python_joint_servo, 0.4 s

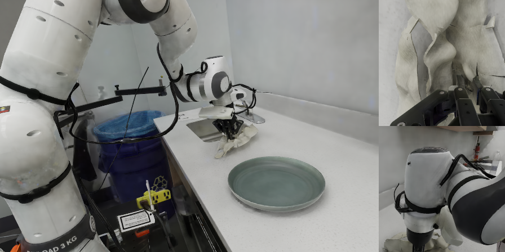R joints 17 35 16 -109 -16 152 7, 564 368 26, 13 10 -99, -61 80 0, 15. Camera 187 -449 404, 23 92 -31, 94 -30 -16
arm.servo_j([0.298, 0.614, 0.281, -1.895, -0.287, 2.651, 0.118])
arm.gripper.move(0.015)

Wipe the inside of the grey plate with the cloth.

arm.servo_j([0.301, 0.629, 0.269, -1.913, -0.287, 2.661, 0.147])
arm.gripper.move(0.001)
